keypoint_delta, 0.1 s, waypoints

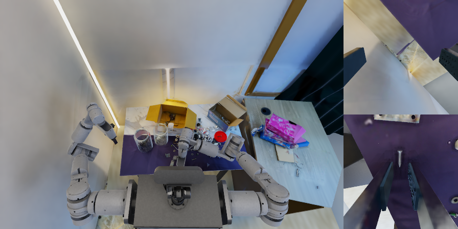R 65 1246 410, 1 100 0, 22 0 98, 18. L -397 1068 524, 3 100 -5, 76 -5 -65, 94. Camera 1275, 0 83 55, 100 0 0

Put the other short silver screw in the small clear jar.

R495511501499500495502500504 L500500500500500500500500500
